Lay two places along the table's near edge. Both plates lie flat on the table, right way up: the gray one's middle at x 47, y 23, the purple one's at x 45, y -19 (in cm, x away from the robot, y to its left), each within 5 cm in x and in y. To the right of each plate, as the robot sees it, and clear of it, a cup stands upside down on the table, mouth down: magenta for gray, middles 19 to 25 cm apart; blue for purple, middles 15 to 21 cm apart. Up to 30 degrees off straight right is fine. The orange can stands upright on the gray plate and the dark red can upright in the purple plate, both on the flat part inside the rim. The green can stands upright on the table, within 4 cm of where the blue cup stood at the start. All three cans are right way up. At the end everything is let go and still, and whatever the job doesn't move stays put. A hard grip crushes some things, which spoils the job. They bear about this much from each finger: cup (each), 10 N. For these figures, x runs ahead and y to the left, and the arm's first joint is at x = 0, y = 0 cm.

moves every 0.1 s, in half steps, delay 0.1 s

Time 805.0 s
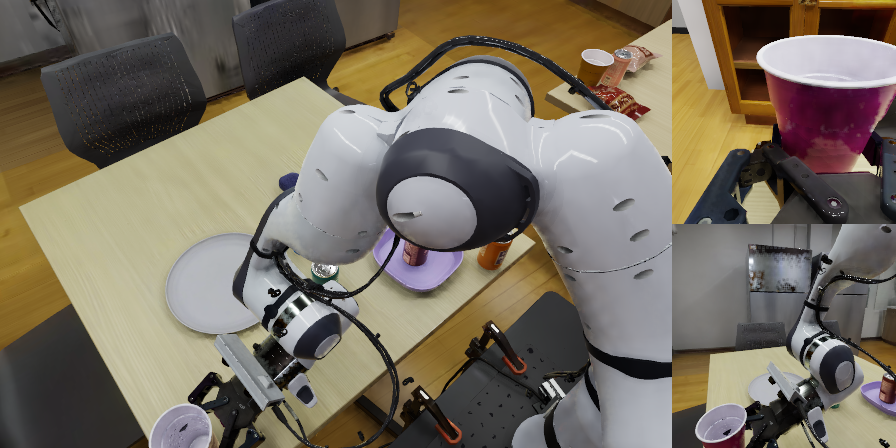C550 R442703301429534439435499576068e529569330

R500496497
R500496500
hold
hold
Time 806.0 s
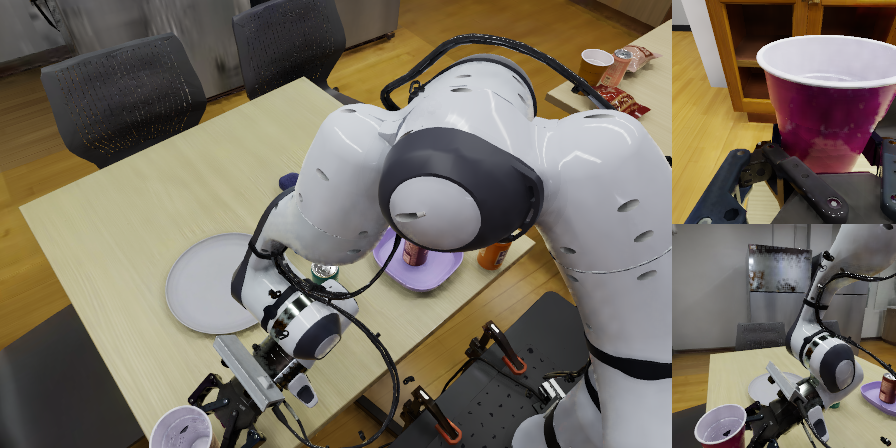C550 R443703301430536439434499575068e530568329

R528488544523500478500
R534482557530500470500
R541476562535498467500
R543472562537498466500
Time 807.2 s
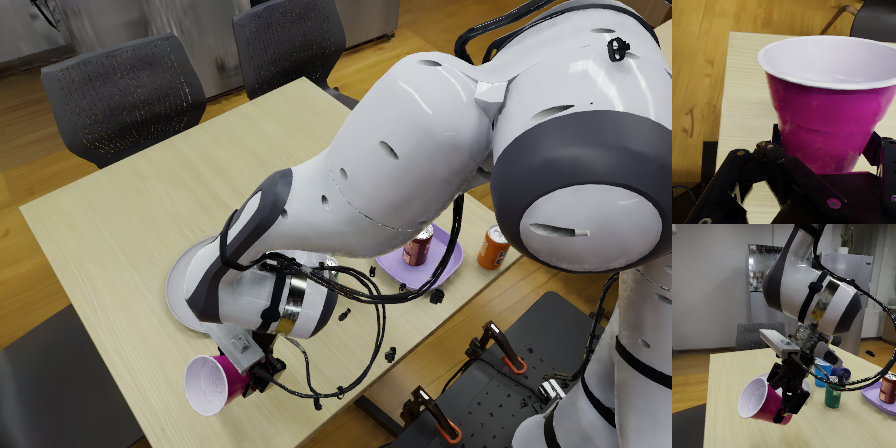C550 R459696331465590475431493572068e543550312

R552496561534500465500
R553498562534500465500
R553500562536500464500
R553500562536500464500
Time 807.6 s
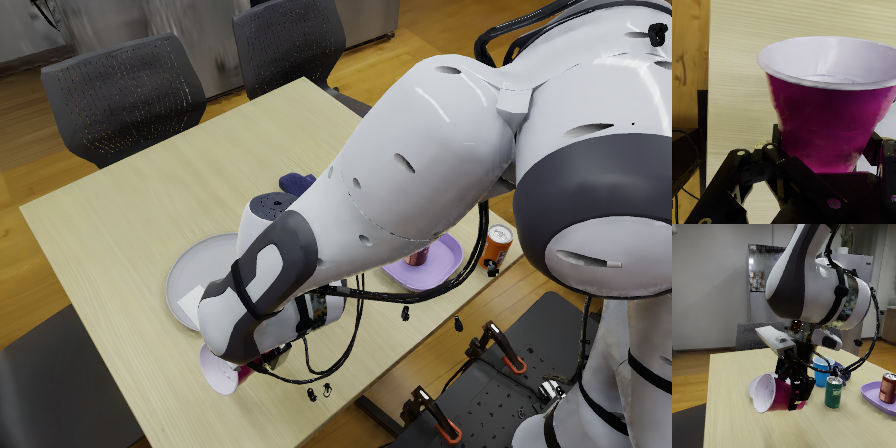C550 R466694342482598493429492570068e545548307

R554500560534500462500
R560500555535500460500
R565502554535500460500
R571504552536500458500
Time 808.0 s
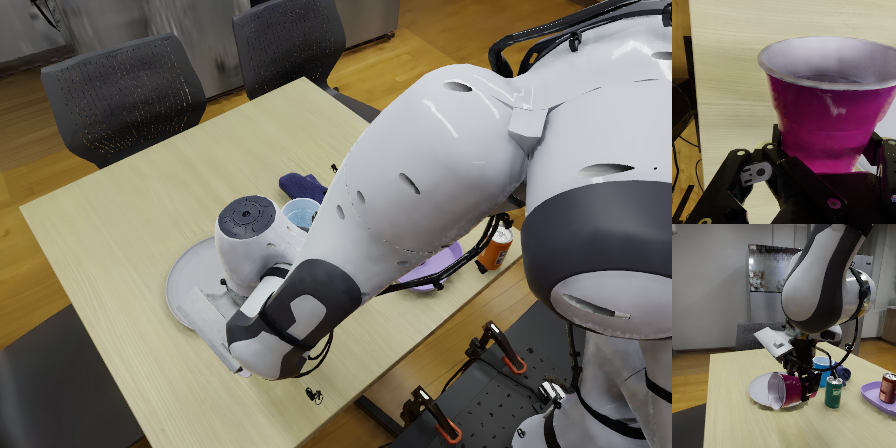C550 R473692350499599512428491569068e545547300

R574504550538500457500
R576502549540500456500
R574500550540498456500
R572498551541498455500
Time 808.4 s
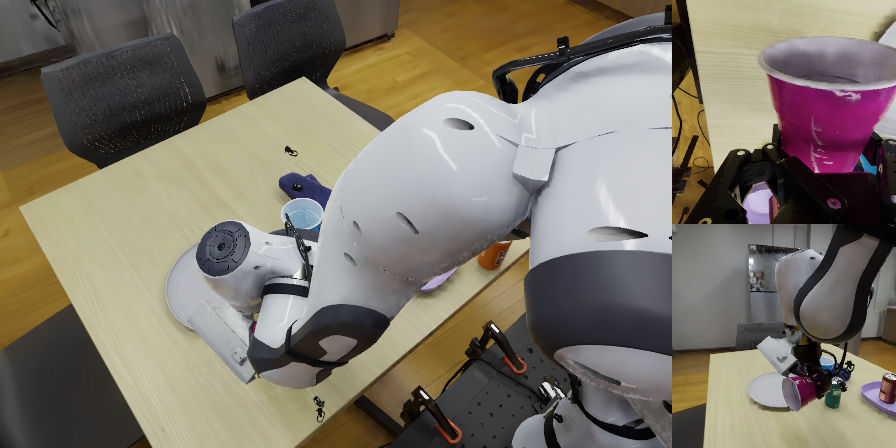C550 R483692355517594529427492567068e543548293

R572496554542498456500
R569494556544498455500
R565494559544498455500
R563496558546498454500
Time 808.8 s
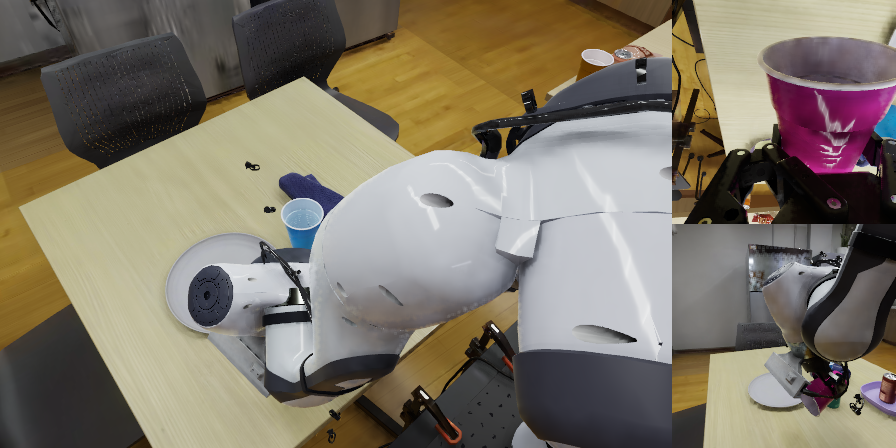C550 R494692359534582545425494566068e539552284

R558496559546498454500
R555496559548498454500
R555494559548498454500
R553494558548496454500
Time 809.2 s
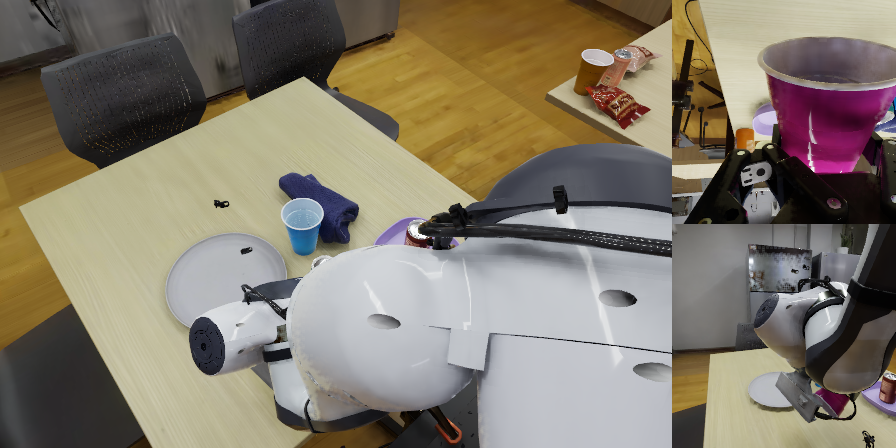C550 R505693364548564560424496565068e533561274

R553494555547496453500
R551498552547496453500
R550500548546498451500
R541512542542498456500
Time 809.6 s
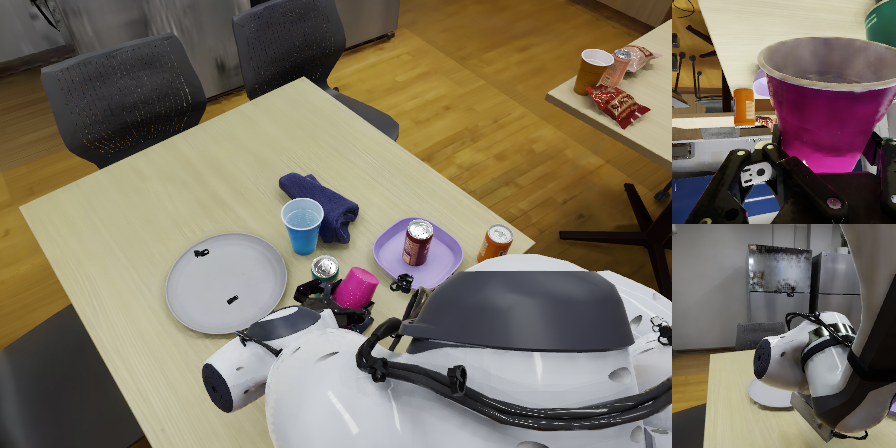C550 R514693369558541571423497564068e526574265

R534520537538498460500
R520518530527498470500
R509524523518498477500
R503526518511500484500
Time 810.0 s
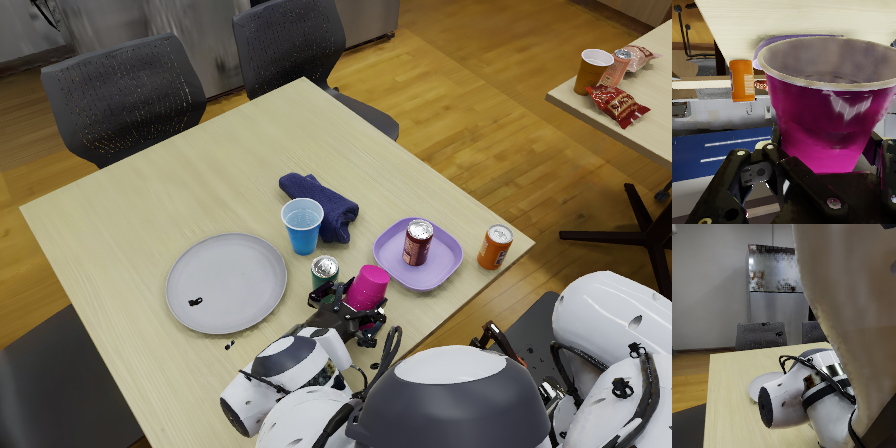C550 R519696373560523577422498562068e521587260

R499528513508502487500
R502528509504504489500
R503528508503506490500
R505522506503506490500
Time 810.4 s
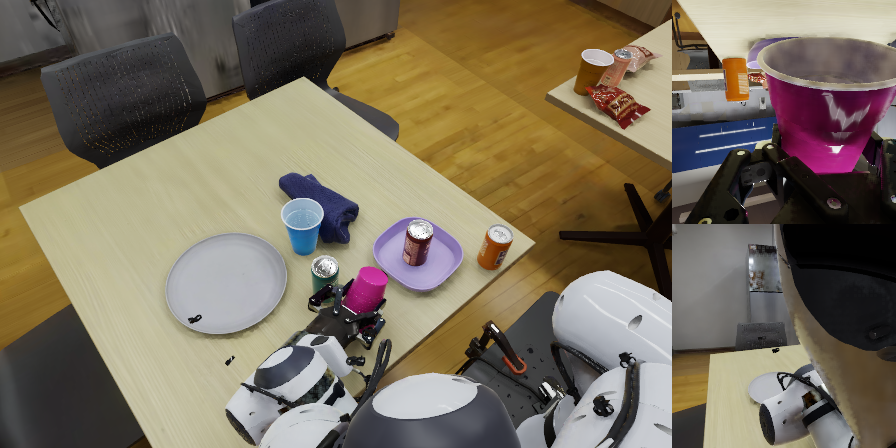C550 R518699374559520578420498561068e520592259

R506522505501508492500
R508524504501508492500
R508526504501508492500e485540506
R510524503501508492500
